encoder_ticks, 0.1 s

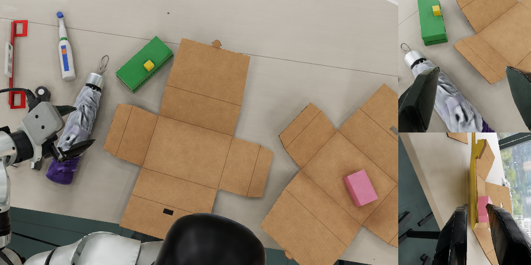R joints 78 -37 -22 -30 -47 -45 -27, 71 -192 80, 87 35 -35, 44 -22 87, 19. L joints 34 60 61 -19 -38 35 -70, 187 288 126, 64 -50 -58, -62 -78 0, 65. Camera 77 26 922, 21 7 -98, 33 -95 0
2936,1631,1800,1708,1512,1534,1737,19,2439,2729,2737,1831,1618,2444,1247,65

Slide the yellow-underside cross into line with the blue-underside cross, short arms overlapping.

2964,1634,1772,1735,1488,1492,1688,20,2439,2729,2737,1831,1618,2444,1247,65
